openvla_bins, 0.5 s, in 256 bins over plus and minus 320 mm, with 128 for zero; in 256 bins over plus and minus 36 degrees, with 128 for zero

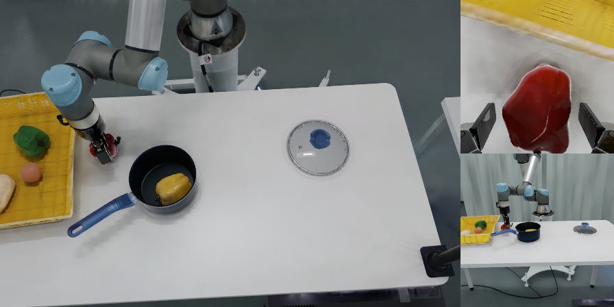R -348 -14 1082, 2 44 90, -39 -82 42, 88. Camera 992, -2 -44 -90

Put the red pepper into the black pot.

128 128 128 129 128 128 93
